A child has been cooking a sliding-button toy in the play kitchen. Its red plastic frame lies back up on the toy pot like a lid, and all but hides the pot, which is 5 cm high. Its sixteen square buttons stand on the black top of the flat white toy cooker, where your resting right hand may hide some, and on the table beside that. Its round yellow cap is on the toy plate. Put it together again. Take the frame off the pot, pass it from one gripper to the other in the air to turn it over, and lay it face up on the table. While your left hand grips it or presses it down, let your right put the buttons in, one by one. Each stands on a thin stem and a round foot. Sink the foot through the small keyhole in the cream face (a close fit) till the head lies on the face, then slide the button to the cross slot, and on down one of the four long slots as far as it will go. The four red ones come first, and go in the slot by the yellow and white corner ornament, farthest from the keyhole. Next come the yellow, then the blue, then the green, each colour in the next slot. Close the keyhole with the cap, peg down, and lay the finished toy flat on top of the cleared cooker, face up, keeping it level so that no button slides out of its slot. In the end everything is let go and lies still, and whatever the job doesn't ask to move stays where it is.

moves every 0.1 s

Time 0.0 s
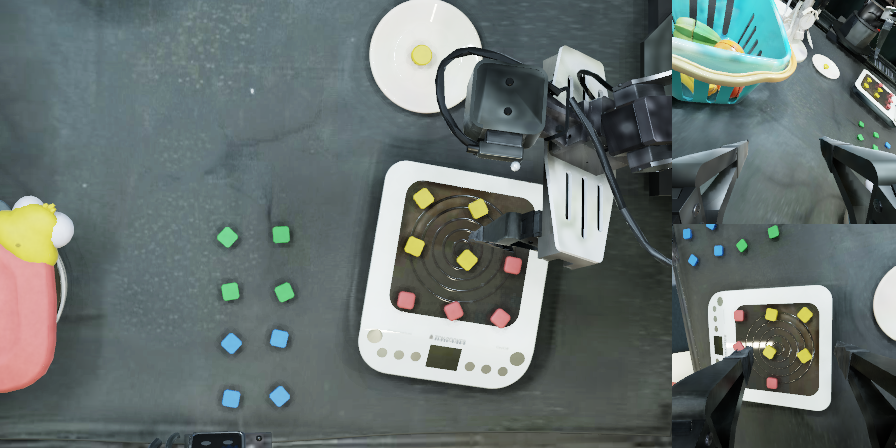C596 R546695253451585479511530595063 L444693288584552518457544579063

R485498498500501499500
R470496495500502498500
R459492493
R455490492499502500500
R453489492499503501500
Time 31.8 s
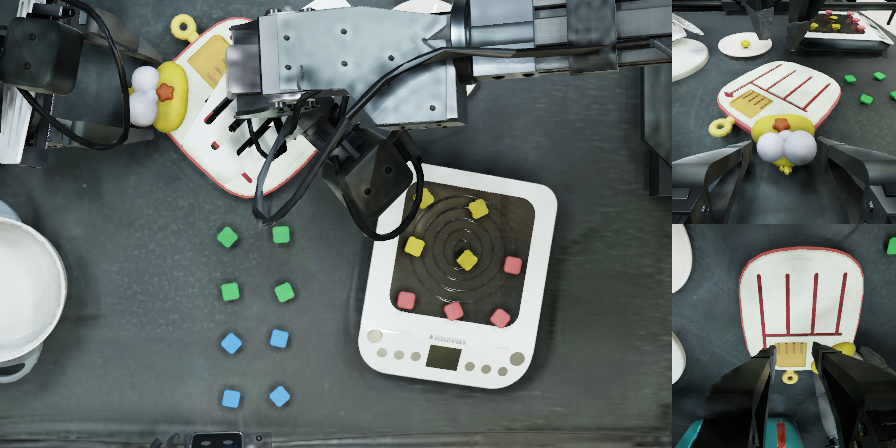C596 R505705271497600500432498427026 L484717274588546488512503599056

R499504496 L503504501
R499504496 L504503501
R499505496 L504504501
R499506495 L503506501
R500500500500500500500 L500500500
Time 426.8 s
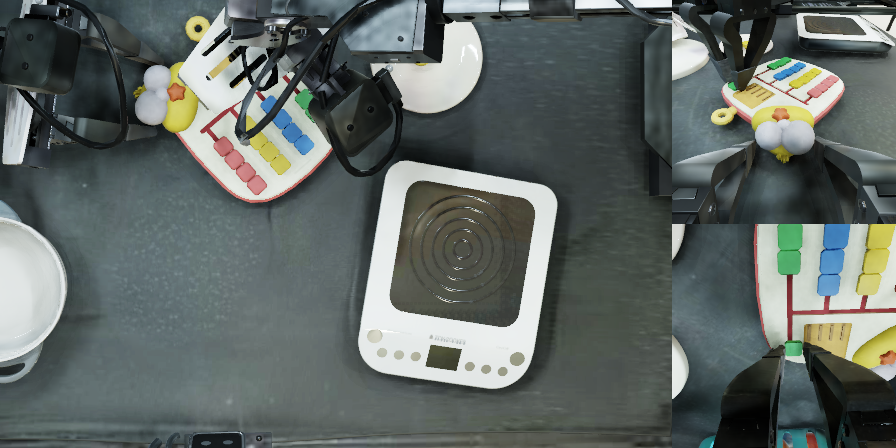C596 R503717284494600500428496431013 L485718274590543489511503599050

R506497493
R505496493
R506497491
R506497490500501500490
R506497491
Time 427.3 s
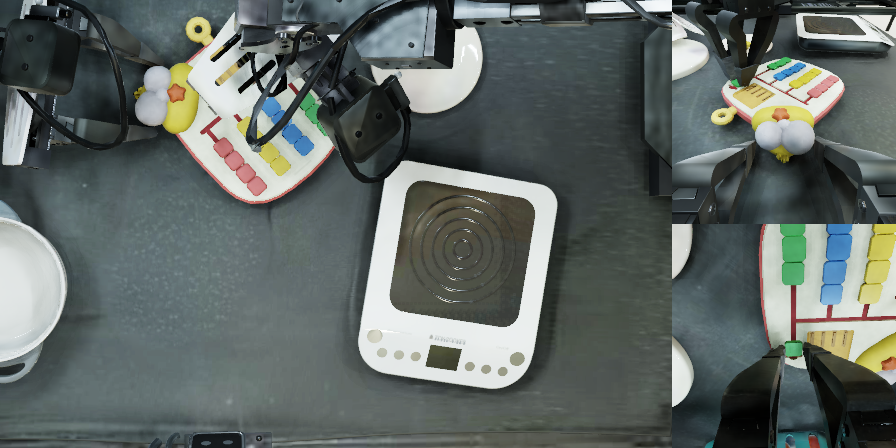C596 R505717283494600500427496432013 L485718274590543489511503599050

R506498493
R507499496
R507498496
R509498496
R510498494
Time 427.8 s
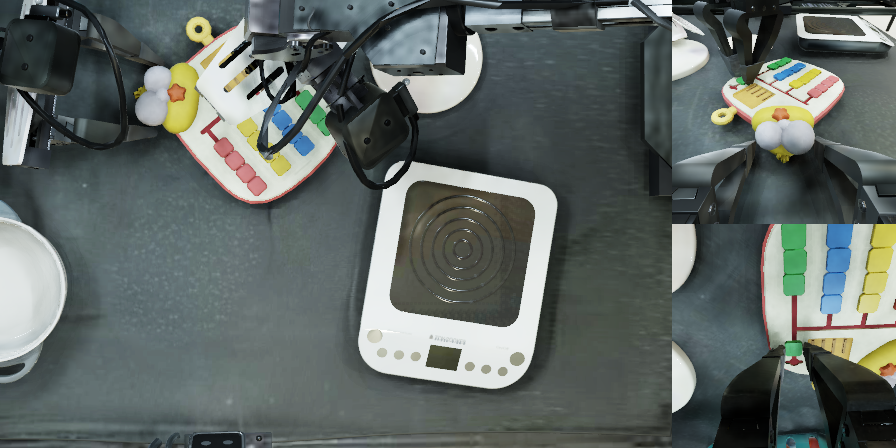C596 R507717282493600500427495432013 L485718274590543489511503599050

R510498493
R509498493
R509498493
R510498493
R510498493
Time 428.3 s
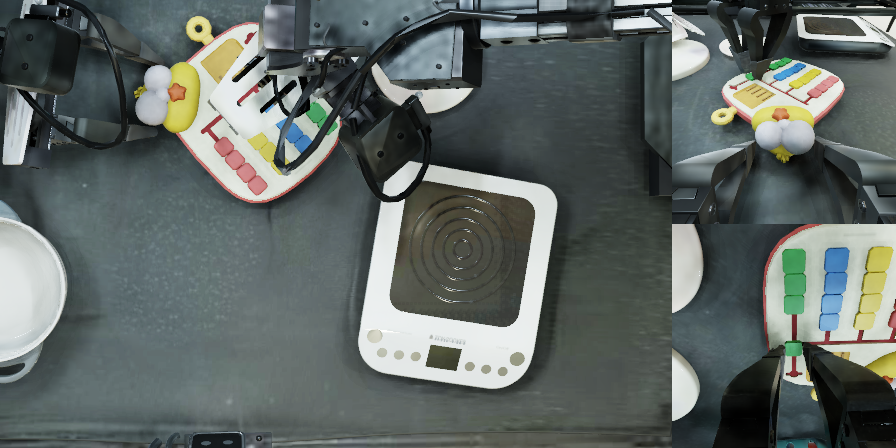C596 R509717279493600499427495432013 L485718274590542489511503599050

R509498493
R509498493
R509498494
R507498493
R506498493
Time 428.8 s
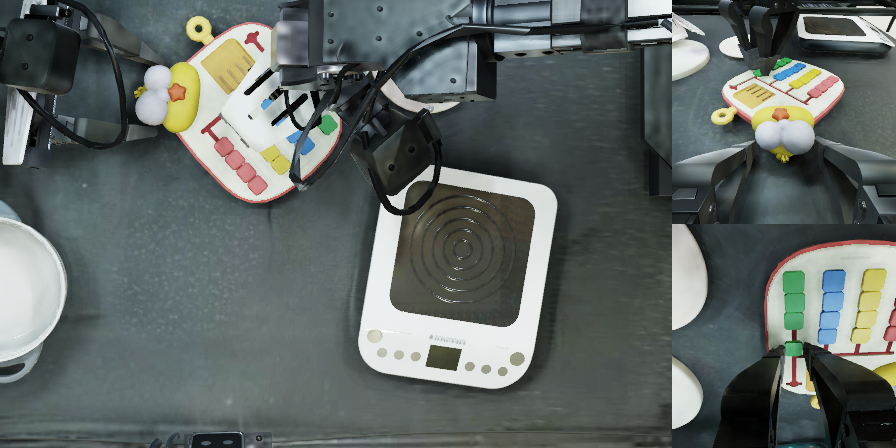C596 R511717277493600499427495432013 L485718274590542489511503599050

R506499492
R505498492
R506498492
R506498491
R505498493
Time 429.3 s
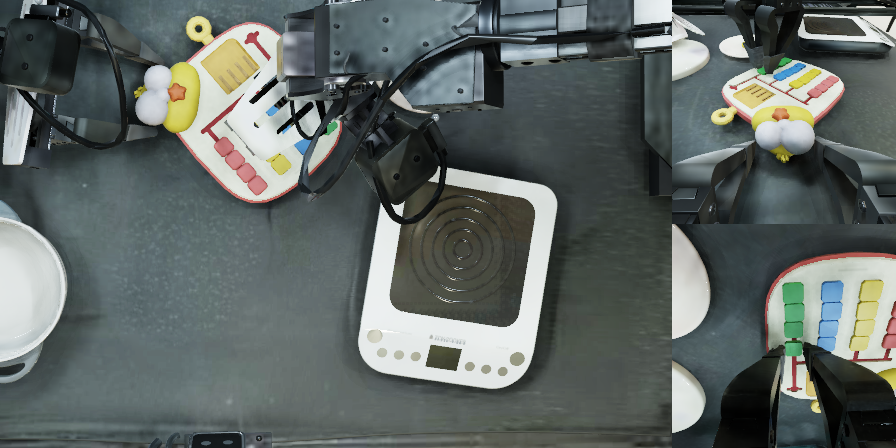C596 R512717276494600500427495432013 L485718274590542489511503599050

R504499494
R504498495
R504498495
R503499497
R502498499
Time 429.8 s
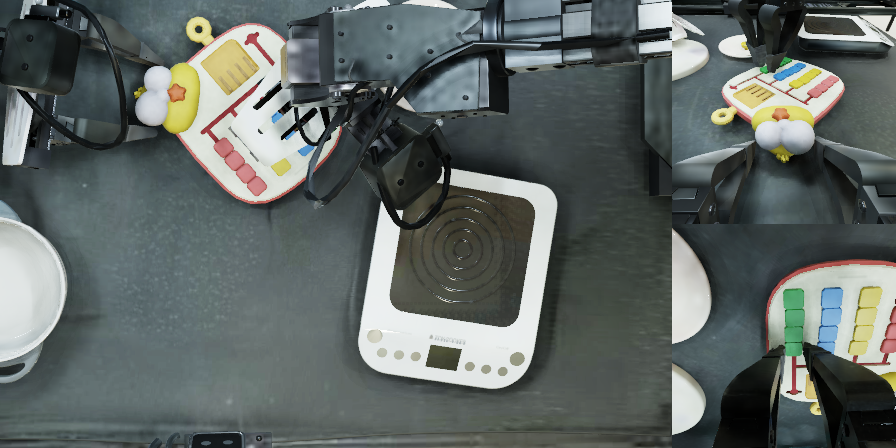C596 R513717275494600500427495432013 L485718274590543489511503599050

R502499498
R501499498
hold
hold
hold
hold
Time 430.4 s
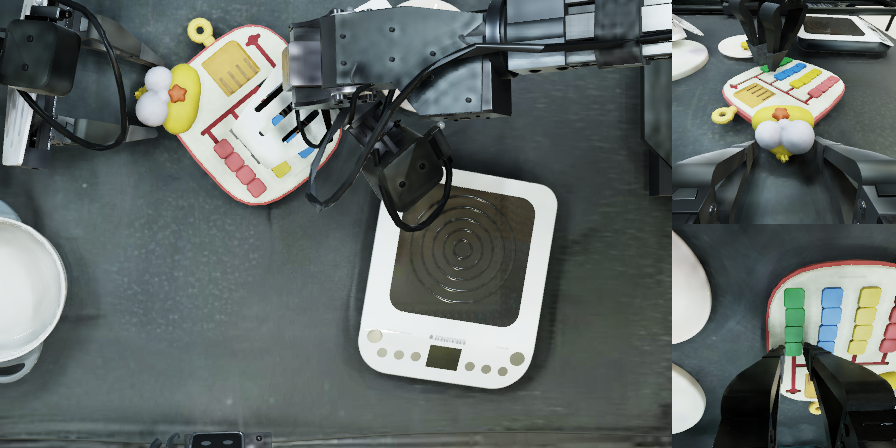C596 R513717274494600500427496432013 L485718274590543488511503599043

hold
R498500501 L501499500500500500464
R497500501 L501499500500500499481
R497500502 L501498500500500499495
R497500501 L501498500
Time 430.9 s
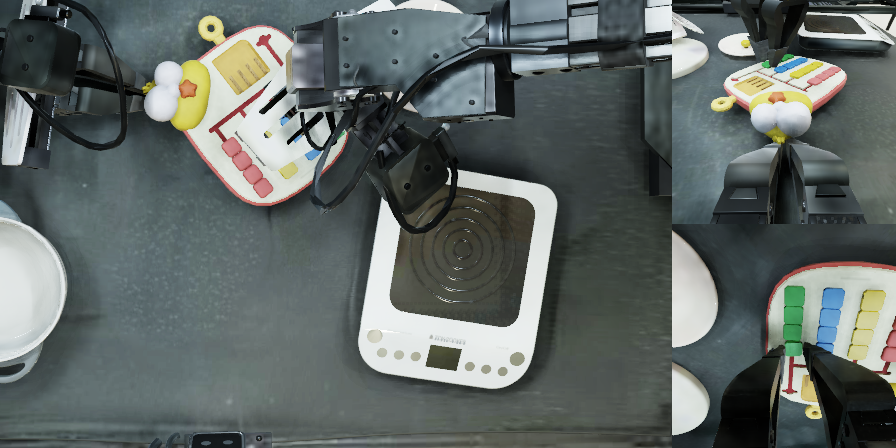C596 R514717274495600500427496432013 L485718274590543489511503599000

R497501501
R497501501
R498501501500500501514
R498501501500500501506
R498501501
R499502501
hold
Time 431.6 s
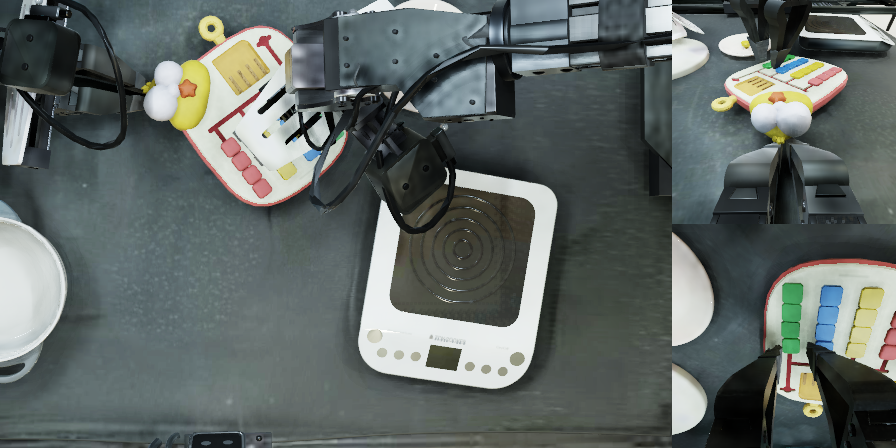C596 R513716274494600500427495432018 L485718274590543489511503599000

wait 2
R500492501
R499483501
R490482502500502499495 L500500500500500500514
R480482502500502500495 L500500500500500500512
R480487502 L500500500500501500509
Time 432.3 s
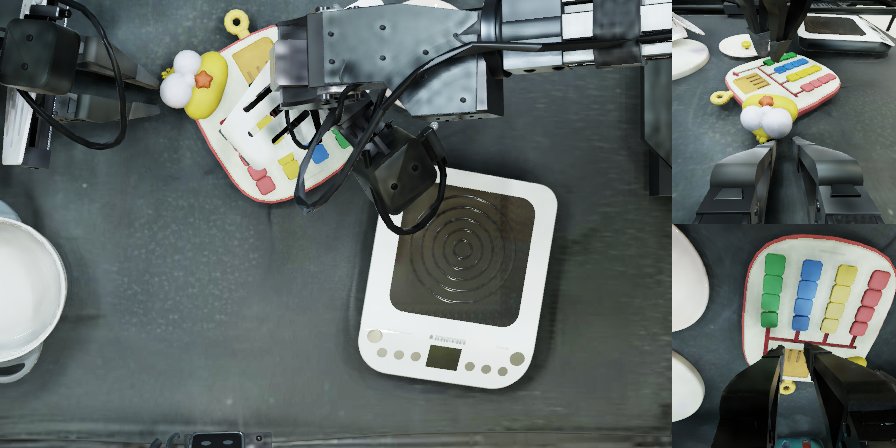C596 R511713274496600500427497432013 L485718274590543489511503599012

R483494502500503500500 L500500500500501500513
R484496503500503500500 L500501501500501500513
R485496503500503500500 L500501502500500500508
R487496503 L501500501
R488496504500503500500
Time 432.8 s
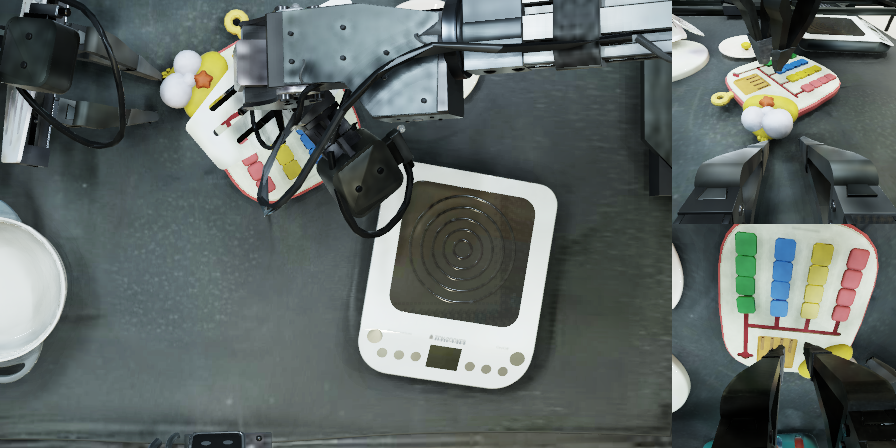C596 R505712274496600500425497434013 L485718274590542488512503599025

R489496504
R492495504 L501500500499502501513
R495495504 L500501502500504501513
R496495504 L500500503500505501520
R496495504 L499500503500505501513
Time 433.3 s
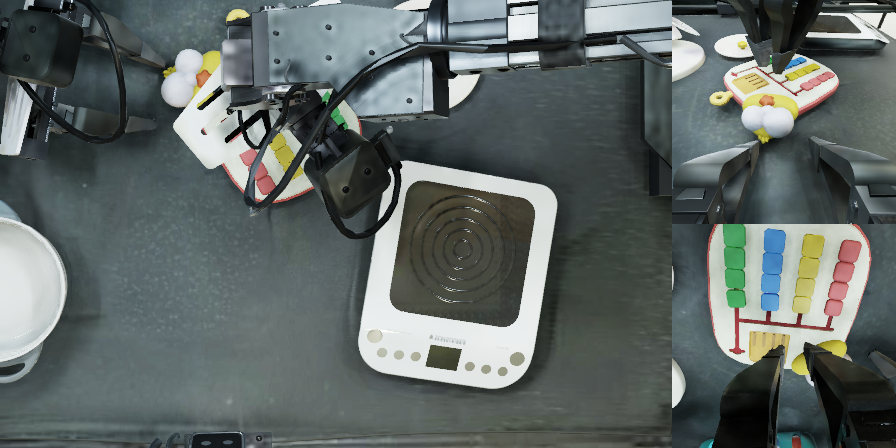C596 R504712274497600500424497435013 L485718275589543484516503599046

R497496503 L499500501500505501520
R498496503 L499500501500505501513
R498497502 L500500501500504501507
R499498501
hold
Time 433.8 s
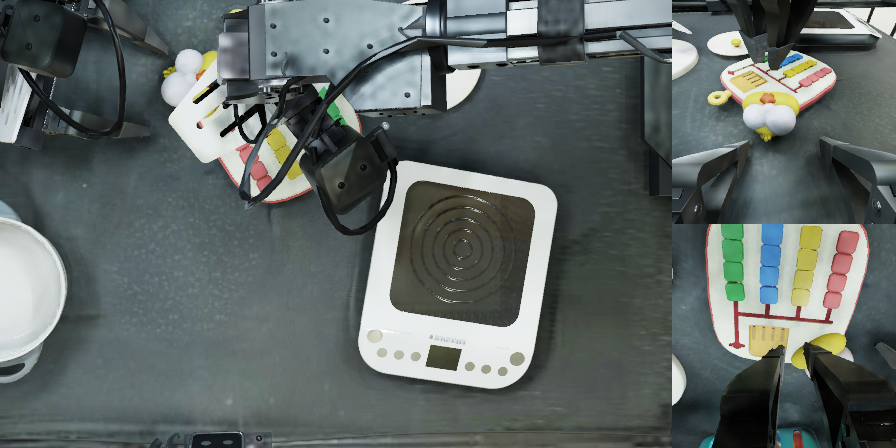C596 R503711274496600500424497435013 L484719276587544479521503598062

hold
hold
hold
hold
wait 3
R502501500500502499500 L501499502500503500500
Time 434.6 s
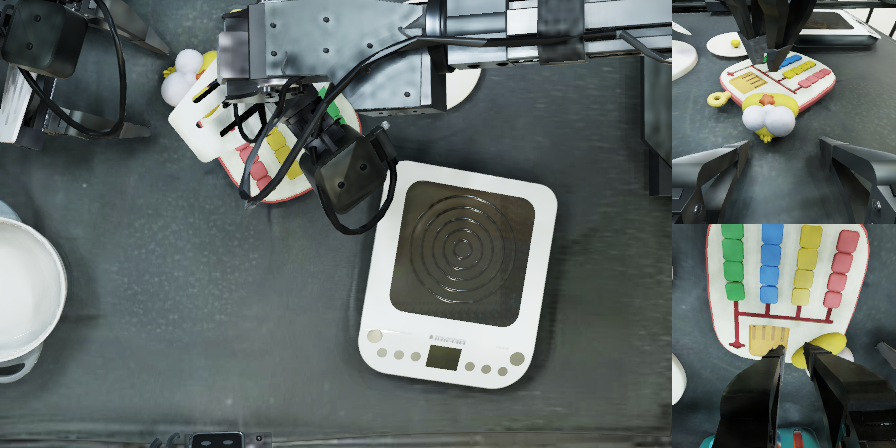C596 R503711275496600500423497436013 L485718276587544479522503597062

R503502501500503500500 L503499505500505500500
R505503501500505500500 L504500507500506500500
R506503501500504500500 L503500506500505500500
R507503501500504499500 L502502505500506501500
R508502501500504500500 L502503504500507501500
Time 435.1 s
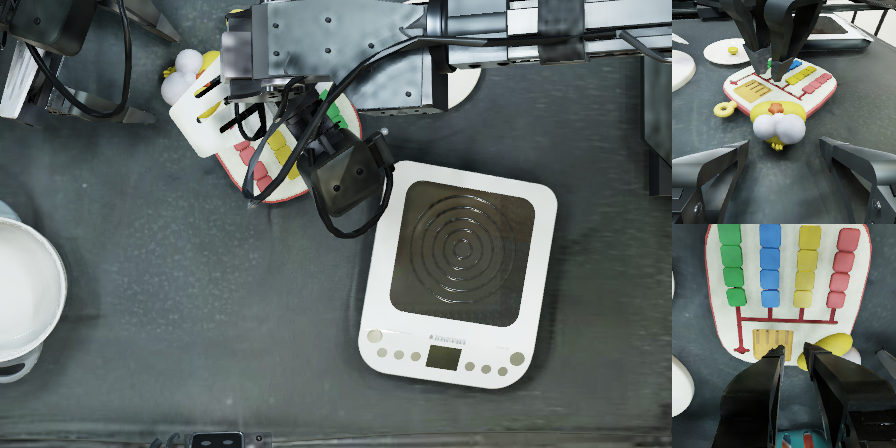C596 R504713275497600500419497441013 L487717278586543472530503595062

R509503502500505500500 L502505506501507501500
R507501502500504500500 L502505505501506501500
R507503502500504500500 L500506503500503502500
R508504501500504500500 L500505502
R506505500 L499505501
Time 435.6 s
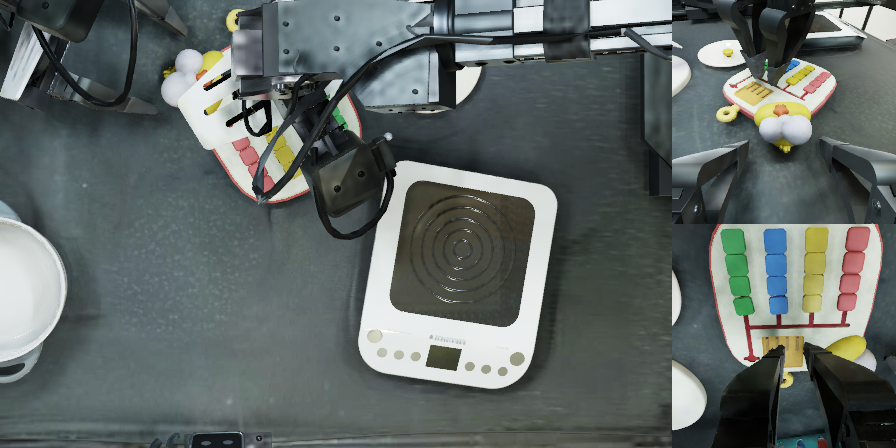C596 R506714276497600500416497446013 L487717280583544467536503593062

R504506500 L500505501
R504507500 L499505501
R504508500 L499504500
R504510500
R504512500
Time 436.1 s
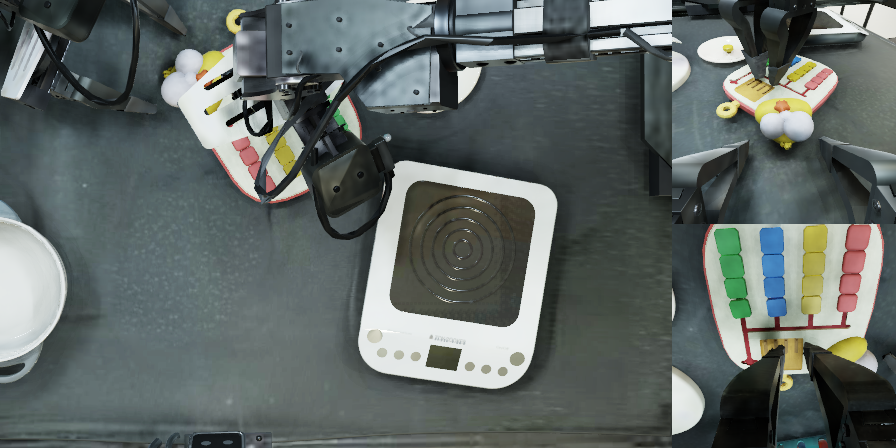C596 R505716276495600500415496447013 L487718280583545467535503593062

R505514500
R506514500
R506511500
R500500500500500500500
L500500500
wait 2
R500502500 L504500499
R500502500 L508500497
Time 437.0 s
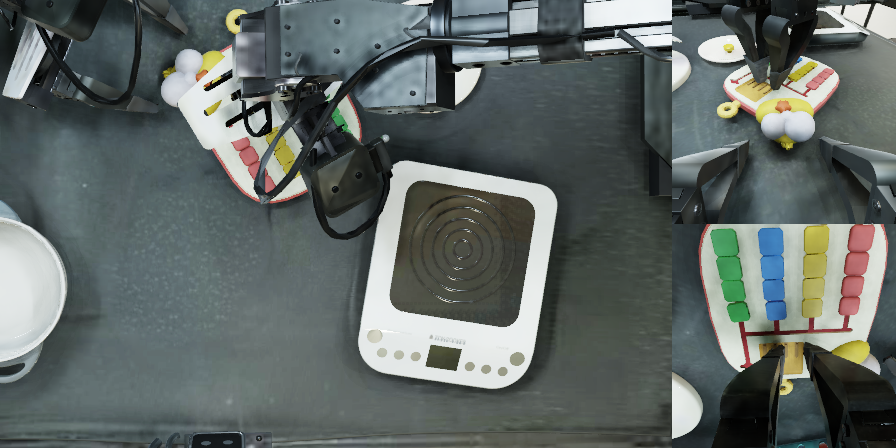C596 R505717276495600500415496447013 L488718280583545467535503594062

R501503500 L507500497
R500502500 L507500495
R500502500 L506500494
R501503500 L507500494
R500502499 L507500495
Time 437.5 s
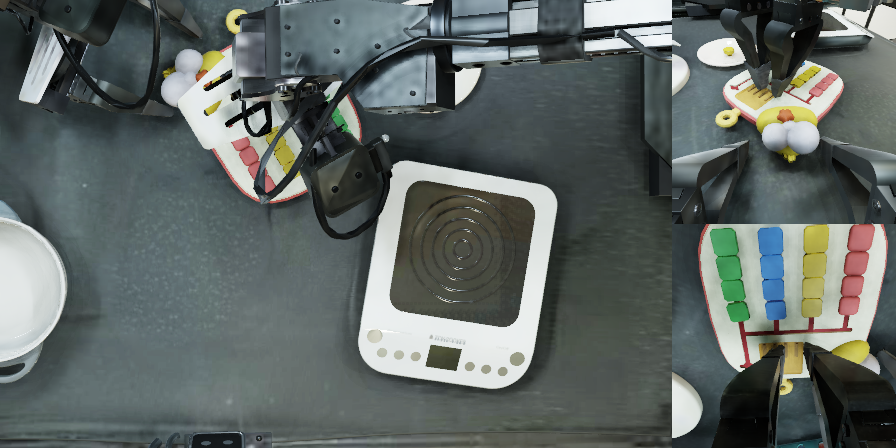C596 R505717276495600500415496447013 L491718279583545468535503594062

R501502500 L508500495
R501502500 L507499495
R501502500 L505499496
R501502500 L503499498
R501502499 L502499498500500499460
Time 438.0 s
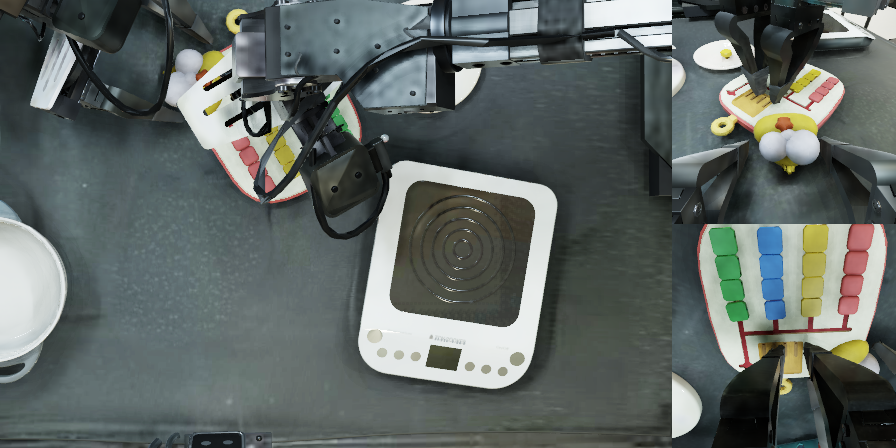C596 R505717276494600500415496447013 L493718278583545467535503594059

R501502500 L501499499500500499460
R501502500 L501499501500500499460
R501502500 L501500501500500500460
R501502500 L501499501500500499460
R501502500
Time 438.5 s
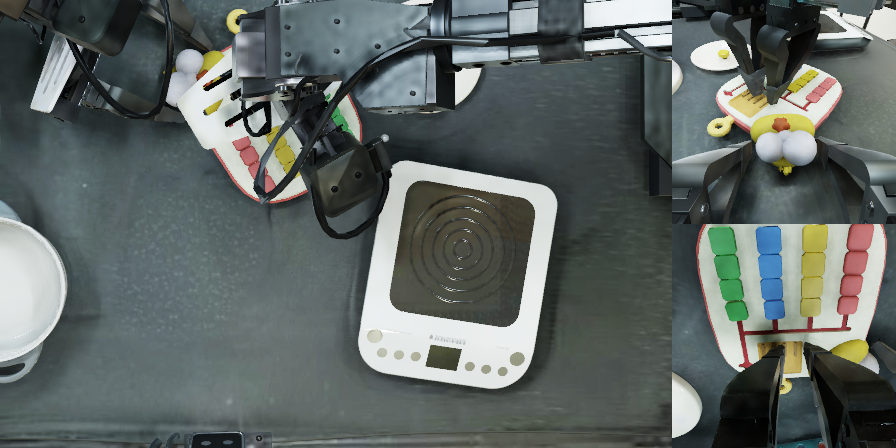C596 R505717276494600500415496447013 L493718278583544467535504593056

R501502500
R501502499
R501502500
R501502500
R501502500
R501502500
R501502500
R501502499
R501502500
R505490500500500500522
R510478501500500500522
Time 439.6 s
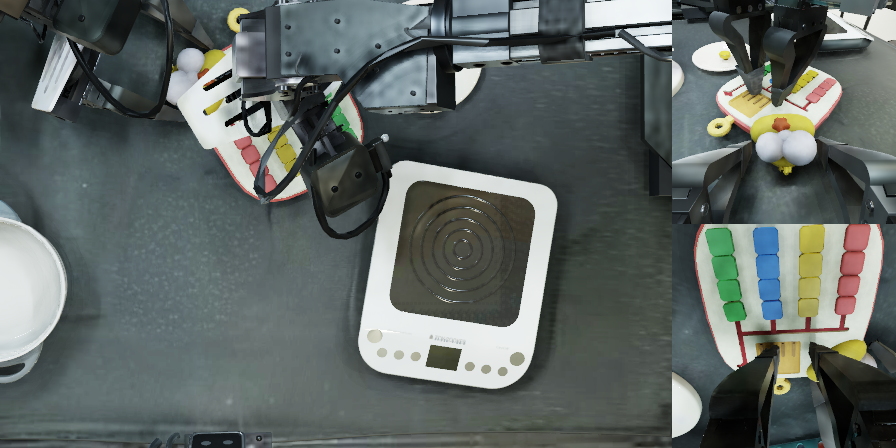C596 R505716276495600500415496447027 L493718278584544467535503594056

R525478503500500499513
R535481506
R538488507500500498500
R539492507 L499500498
R541495507499500498500 L500499498
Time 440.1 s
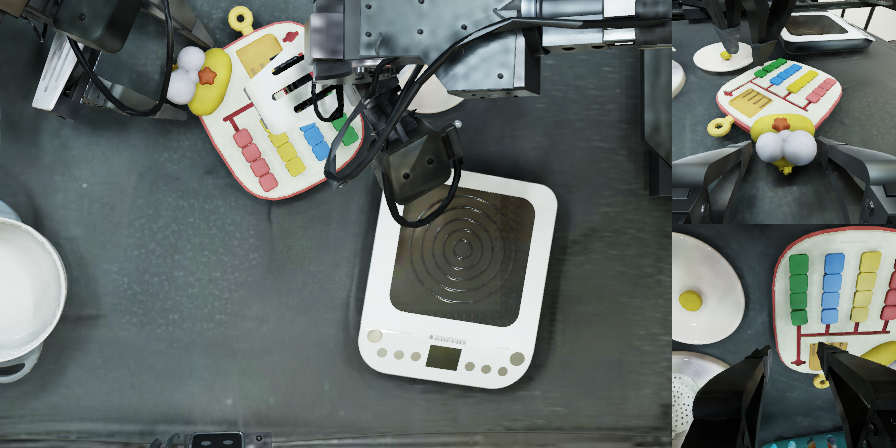C596 R520711279497600501415498447035 L493718278584544467535503594056

R542496507
R543499507500500498500
R541501506
R537502505
R528501504499500499500
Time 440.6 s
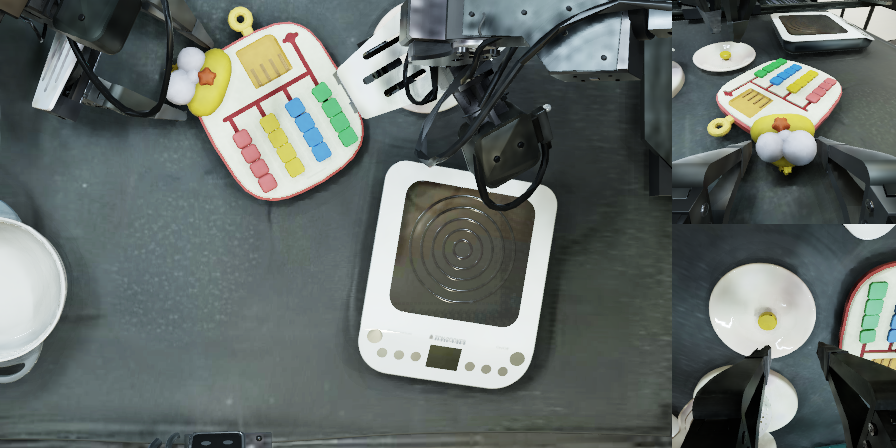C596 R535711282499600500415499447035 L493718278583544467535503593056

R518507503
R512513501
R509515500
R508515500
R508513500
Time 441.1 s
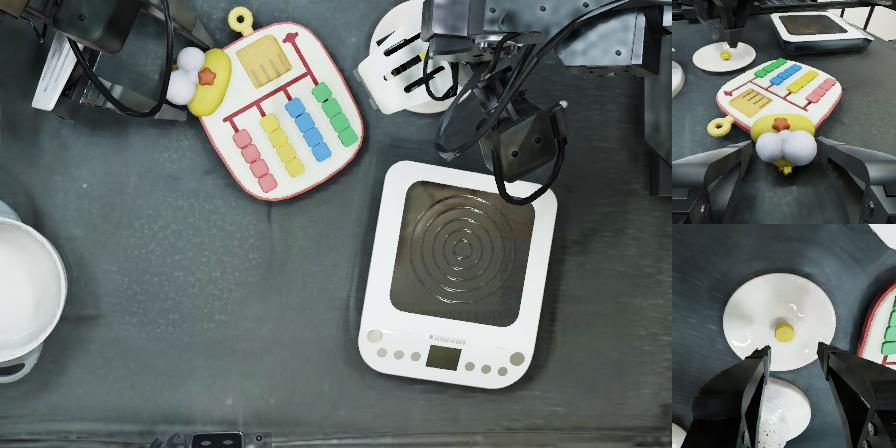C596 R539715282498600500415498448035 L493718278583544467535503593056

R508510500
R506510500
R506511499
R506512499
R505510499
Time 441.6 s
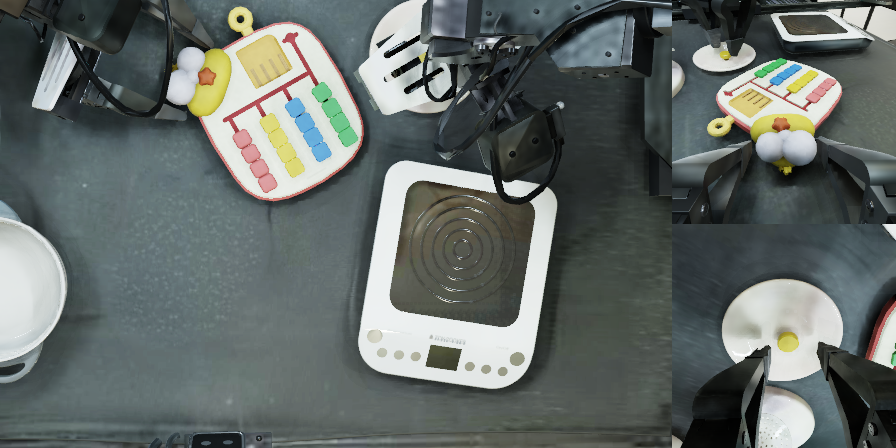C596 R539718283498600500415498448035 L493718278583544467535503594056

R505507499
R505505499
R505504499
R506504499
R506503499
R506503499
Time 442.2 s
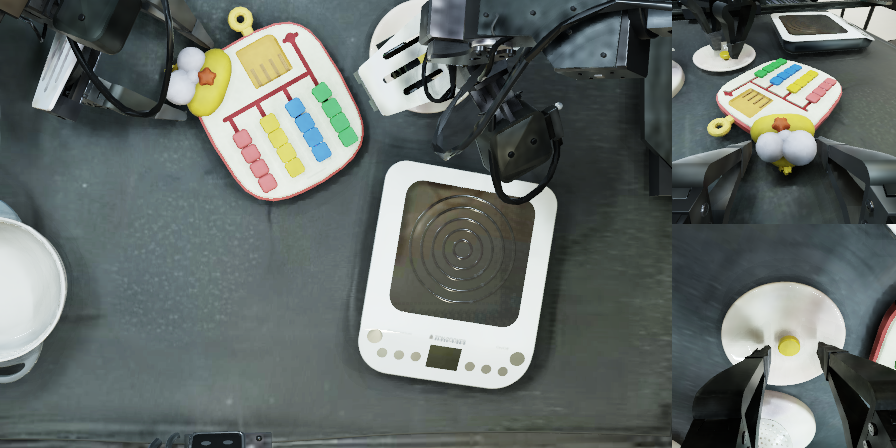C596 R539719283498600500415498448035 L493718278583544467535503594056

R504502499
R502501500
hold
hold
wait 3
R501501500501500499465
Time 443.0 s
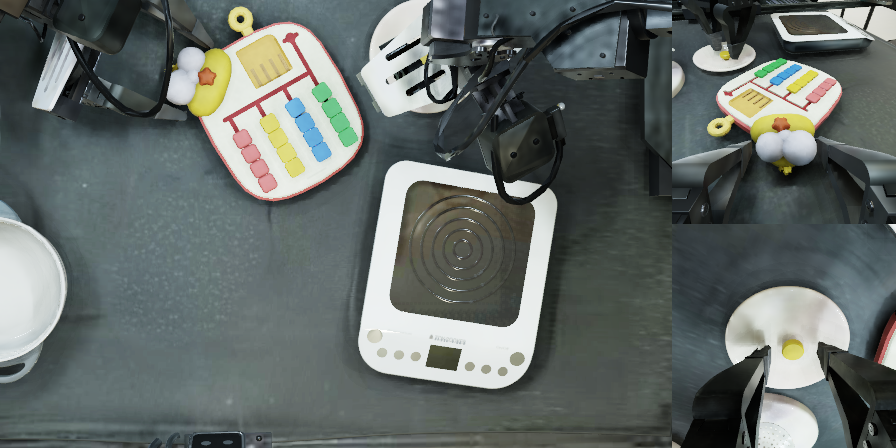C596 R540720283500600499415499447028 L493718278583544467535503594056

R500501500500500499465 L500500500
R500500499500500500479
R499499499500500500484
R499499499500500500484
R499499500500500500484
R499494499
R498489500
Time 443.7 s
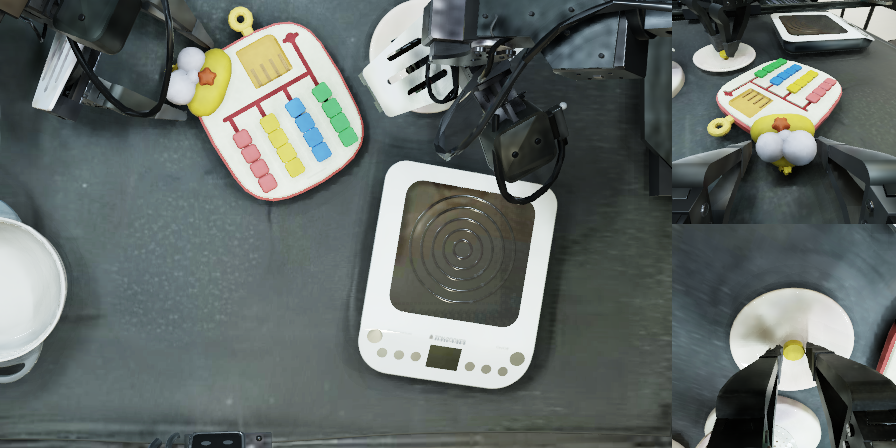C596 R541720283502600500415501447017 L493718278583544467535503594056

R491476499
R482464498
R485471498
R476483493501500503490
R465490489501499504490
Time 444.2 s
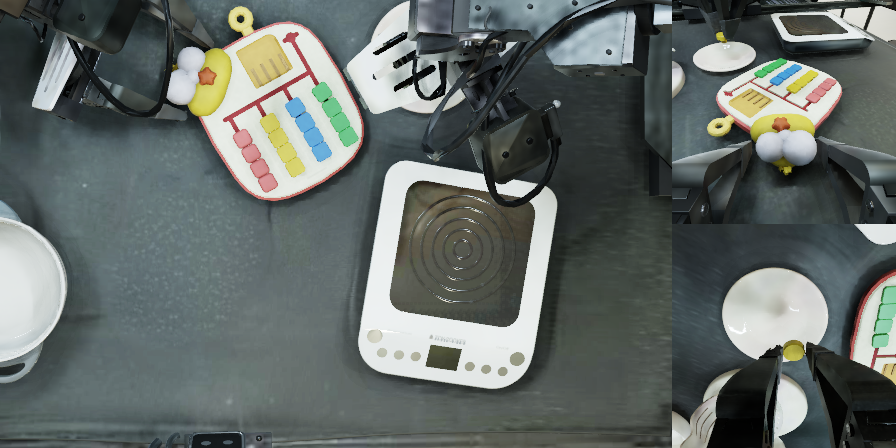C596 R536711281501600500415501448017 L493718278584544467535503594056

R459494487501499504490
R457496488501499503490
R459498490
R463497492
R472497494
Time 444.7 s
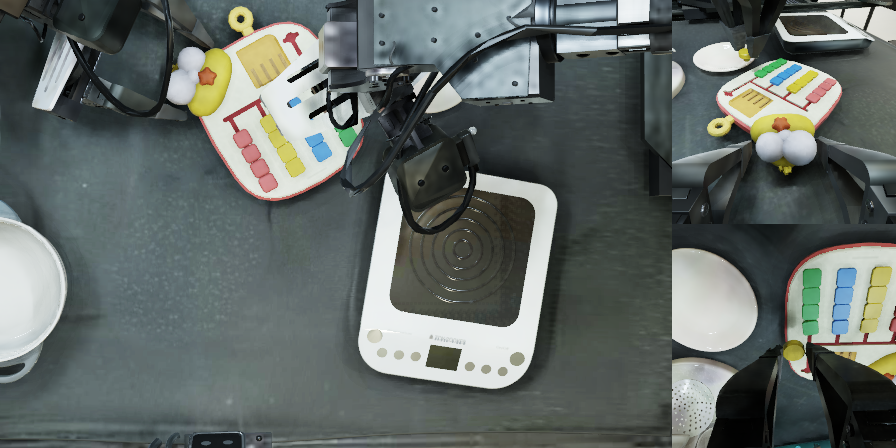C596 R520711277499600501415500447017 L493718278584544467535503594056

R480498502
R485500507
R487501510
R488499512
R490498510
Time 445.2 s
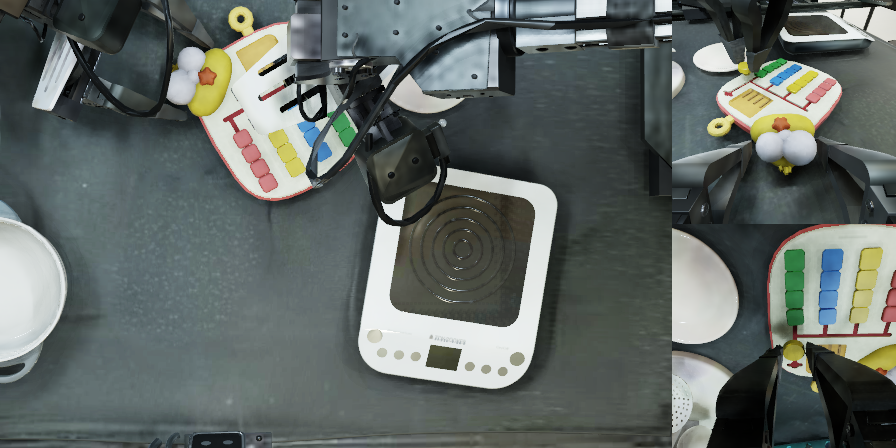C596 R516713279500600501415500447017 L493718278584544467535503594056

R492498508
R492500507
R491500507501500503490
R490500508501500503490
R492499507
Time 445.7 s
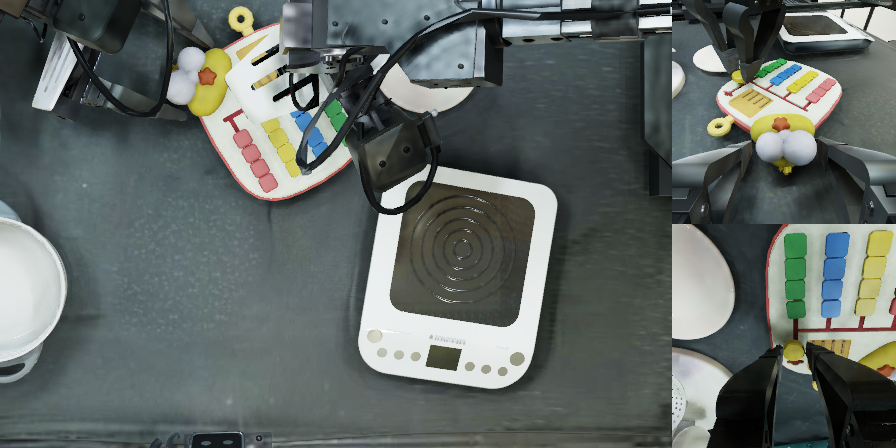C596 R515715281500600501415501447017 L493718278584544467535503594056

R493497505
R493495504
R494495503
R494496503
R496496502
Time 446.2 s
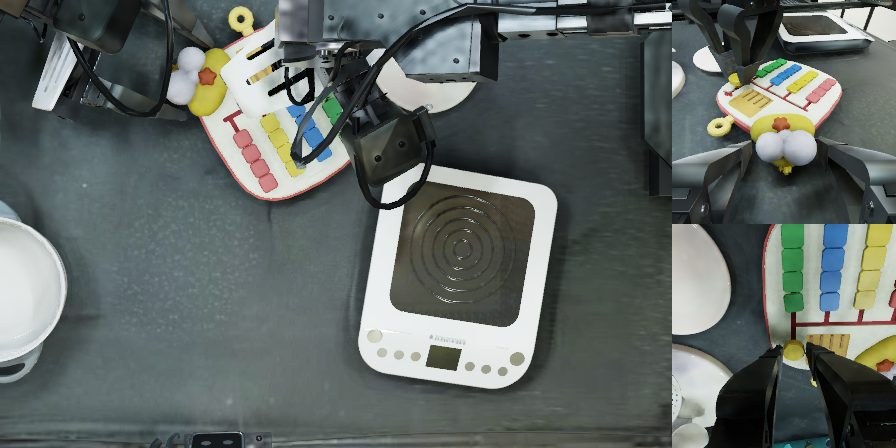C596 R514715282499600502415500447017 L493718278584544467535503594056

R498497501
R498498501
R499498501
R499498501
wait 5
R499499502
R498499504
R497500506
R498502506
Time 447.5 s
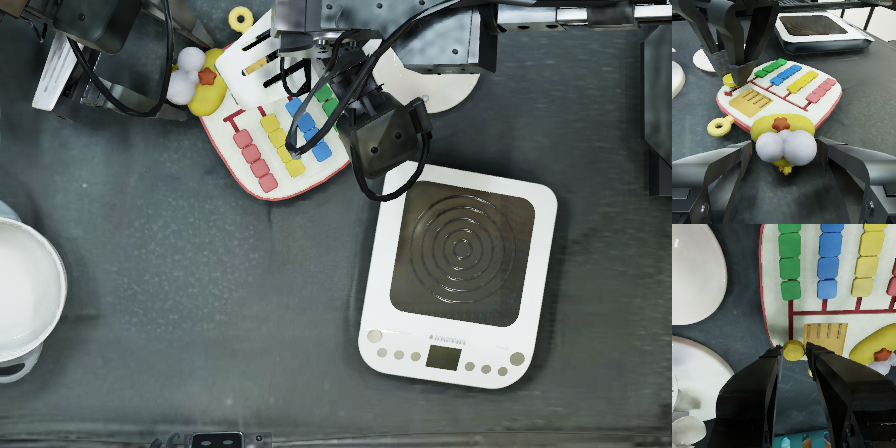C596 R512714284497600502415498447017 L493718278584544467535503594056

R499503505
R500504504
R500504502
R501504501
R501505500
R502505500
R502505500
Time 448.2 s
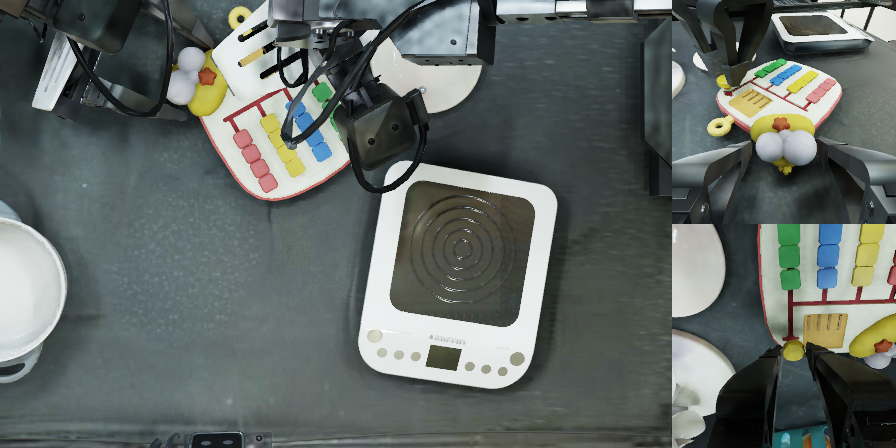C596 R512713285496600502415498447017 L493718278584544467535503594056

R502505500
R502504500
hold
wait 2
R504499496
R506498492500499501490
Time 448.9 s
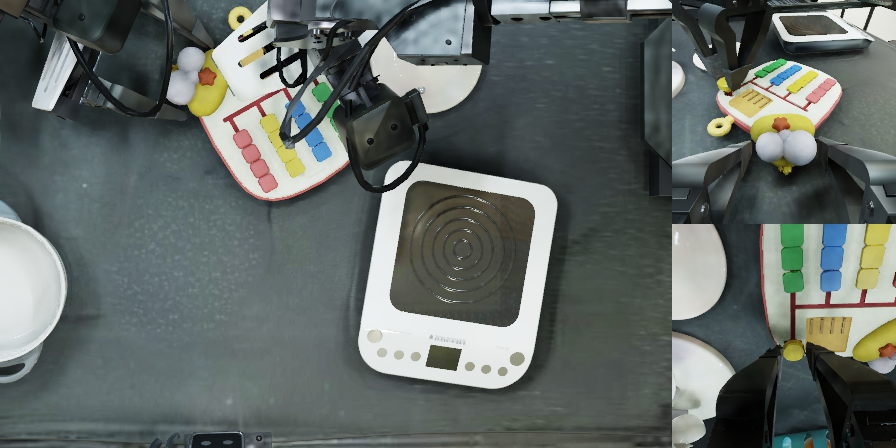C596 R512714285498600502415499447017 L493718278584544467535503594056

R509497491
R506496492
R503498496
R501500500500500500490
R500500501
R499502502
R497503504
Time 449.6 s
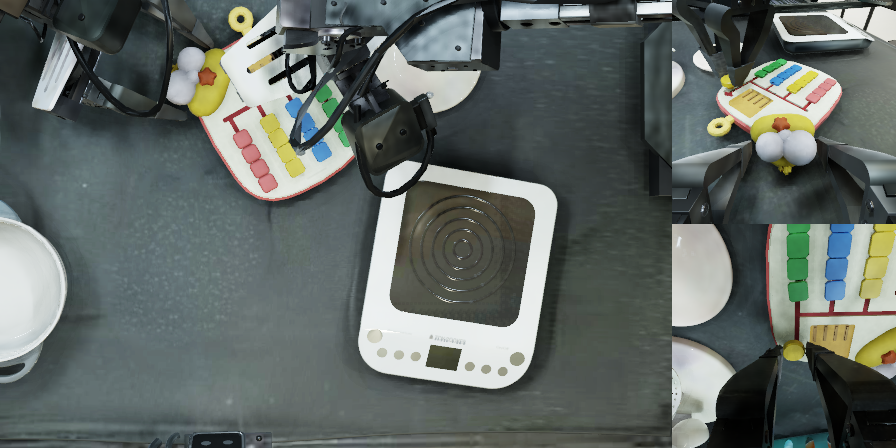C596 R513715284498600502416499446017 L493718278584544467535503594056

R496502503
R498501502
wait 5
R499494495
R498487491500499502490
R499491493500499501490
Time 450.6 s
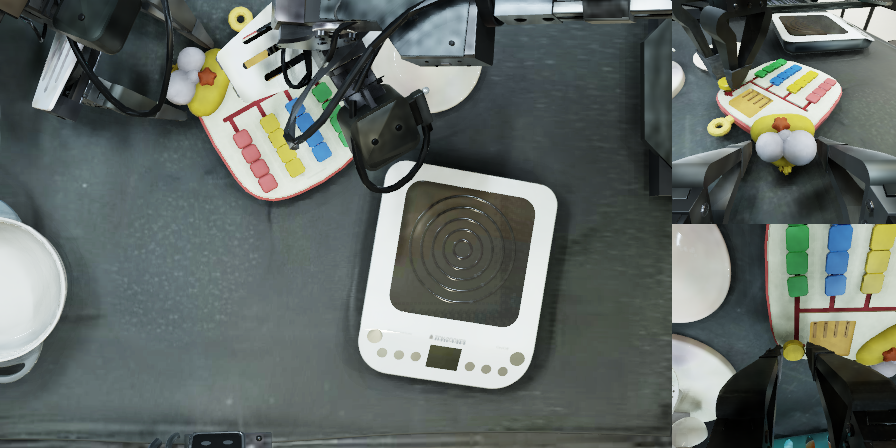C596 R513715284498600502416499446017 L493718278584544467535503594056

R499494496500500501490
R501499500500501500490
hold
R498499501
R497501503
R497501503
R499501502
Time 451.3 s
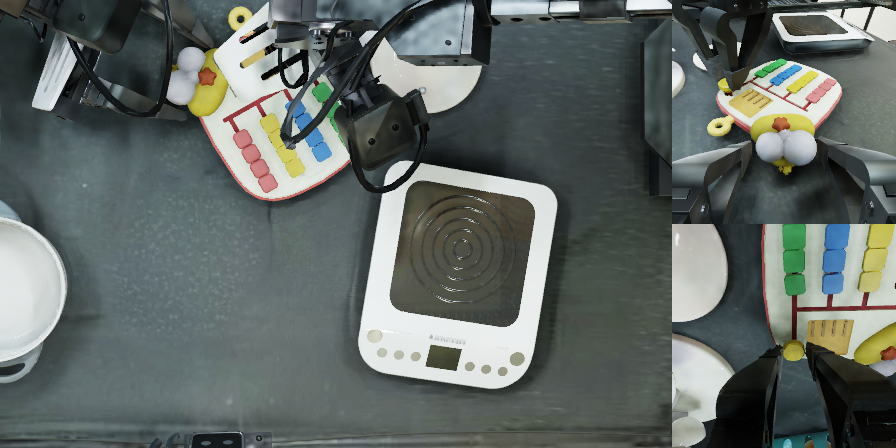C596 R512715285498600502415499447017 L493718278584544467535503594056

R499500501
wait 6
R499501501
R499503500
R499505500
R499506501
R500505500
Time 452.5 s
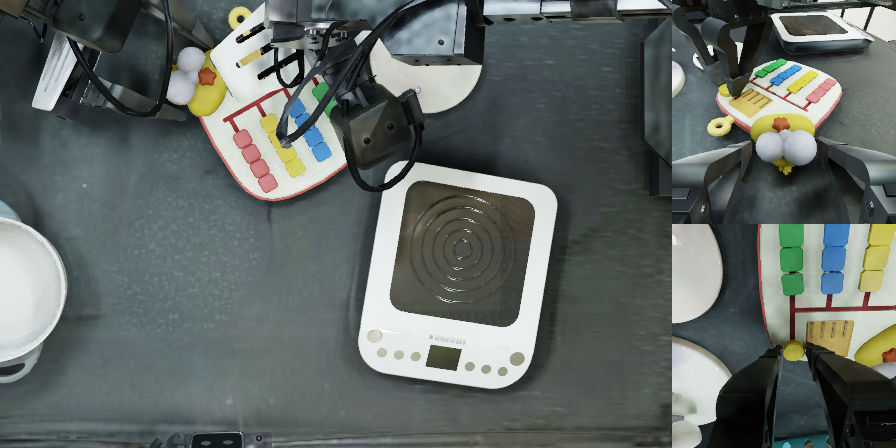C596 R512716285498600501415499447017 L493718278584544467535503594056

R500503500
hold
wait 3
R501501500500501500514
R501501500500500500512
R501501501500500500510
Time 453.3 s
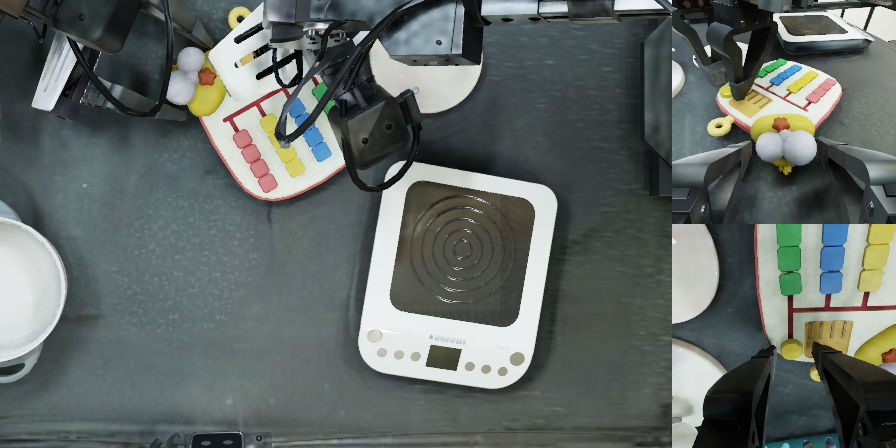C596 R511717285497600502415498447027 L493718278584544467535503594056

R502501500
R503501500
R502501500
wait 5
R501492500
R501483500
R500469500
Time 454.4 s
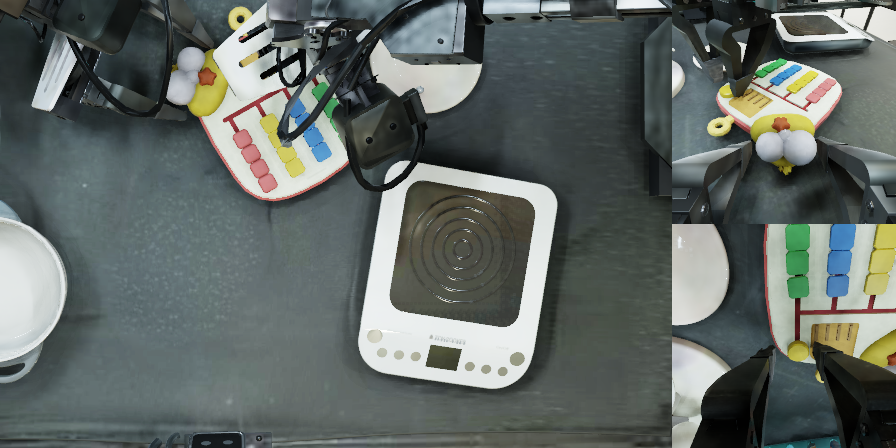C596 R513715285500600501415500447028 L493718278584544467535503594056

R496456501
R502452499
R511454498
R511464498
R518470497 L500498498500500501490
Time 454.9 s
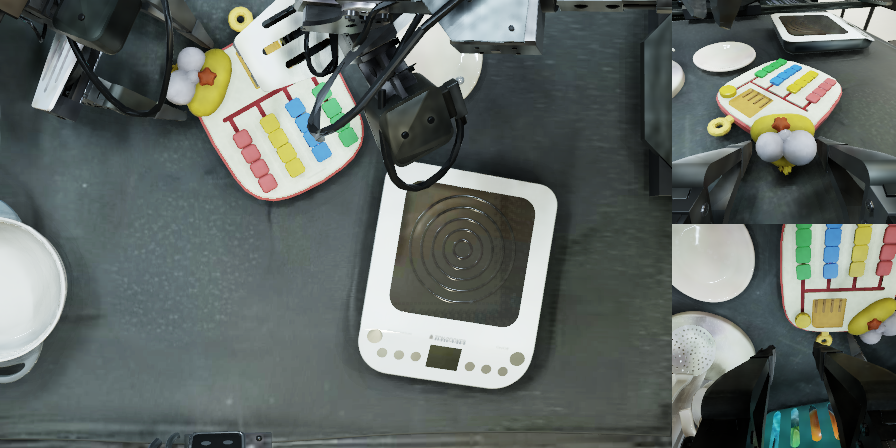C596 R517700285498600501415499447028 L493718278584544467535503594056

R527473495 L500495496501500502490
R527474495 L501493494
R529474494 L500491490501500502490
R531473493 L500488486
R529475493 L500486486
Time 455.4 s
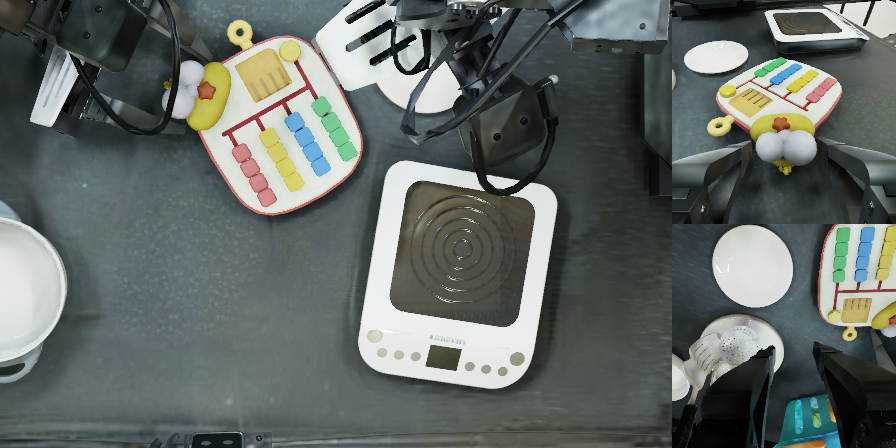C596 R530689284498600502415499447028 L493716274582547467536503593056

R529476493 L501482487
R530475492 L501480487
R529477493 L501479487
R534474492 L502474487
R540470491 L504468487
